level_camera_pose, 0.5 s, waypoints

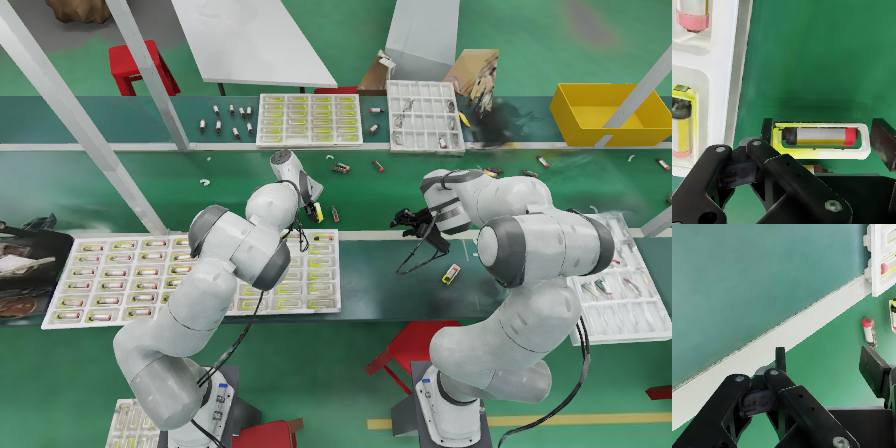R 237 1098 664, -59 79 17, -76 -62 21, 60. L -61 1173 782, 26 96 7, -25 0 97, 75. Camera 1203, 2 85 53, 100 -2 0
R559774416441579517424438521060 L485793445526596507475500597075

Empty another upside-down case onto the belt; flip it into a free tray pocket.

R586780398474596514416471547059 L482790443489599494454500589034
